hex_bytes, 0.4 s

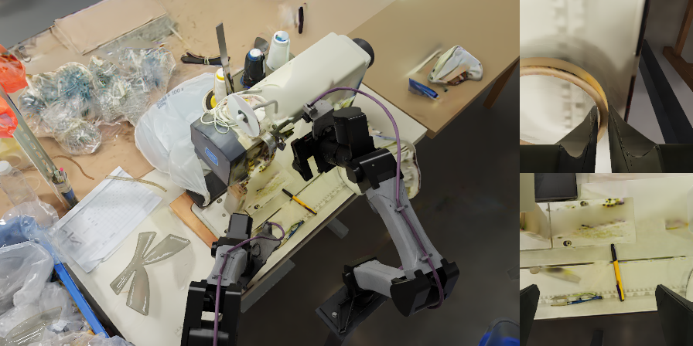R 116 945 673, -53 56 64, 78 1 63, 87. L -48 1238 467, 19 97 18, 73 -2 -68, 7. Camera 1255, 0 84 55, 100 0 0

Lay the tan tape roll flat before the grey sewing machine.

8008008008008008000008047F97FF7FB7FA8049CE
